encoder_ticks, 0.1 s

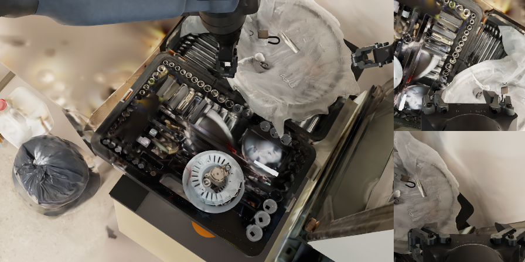R joints -102 -71 45 86 128 -28 3, 674 -265 231, 54 -8 -84, 43 -83 36, 103. L joints 126 71 -85 -78 107 -40 -35, 595 -2 152, 20 -26 -94, 97 17 16, 70. Camera 143 51 870, 36 -4 -93, 29 -95 15
890,1243,2564,3032,3502,1731,2082,103,3487,2857,1082,1165,3270,1598,1649,70

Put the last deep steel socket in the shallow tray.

890,1243,2564,3032,3502,1731,2082,103,3503,2850,1037,1156,3185,1543,1776,76
